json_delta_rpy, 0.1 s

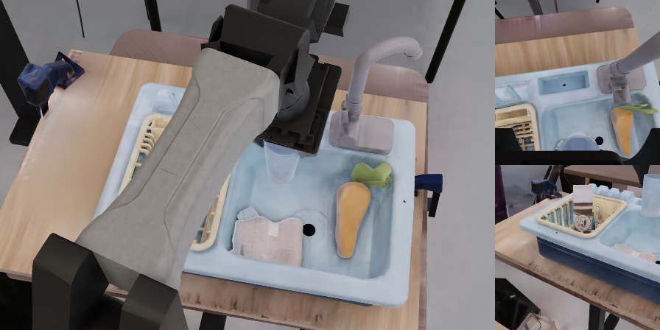R 411 -105 167, 44 -9 -89, -15 -99 3, 45. Camera 8 -143 786, 51 10 -85, 19 -98 0

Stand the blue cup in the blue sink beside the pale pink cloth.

{"arm": {"position": {"x": 0.3, "y": -2.1, "z": -6.8}, "rotation": {"roll": 0.0, "pitch": -0.4, "yaw": -0.2}, "grip": 0.51}}
